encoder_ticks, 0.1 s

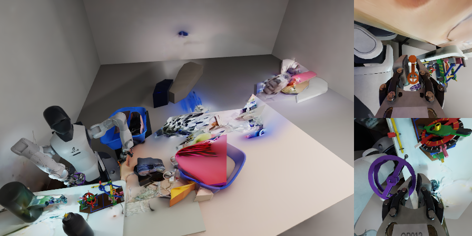R joints -118 84 117 -102 62 -21 51, 376 -72 276, 1 22 -98, 83 -54 -12, 10. L joints -50 -42 128 -123 -138 -2 -35, 206 340 88, 23 -53 -82, 95 30 7, 18. Camera 1532 217 1658, -66 42 -62, 53 85 0
705,3000,3378,890,2751,1805,2624,10,1479,1572,3501,653,482,2022,1646,18

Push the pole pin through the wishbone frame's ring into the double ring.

681,2979,3360,881,2867,1901,2582,0,1386,1510,3522,555,521,1924,1659,0
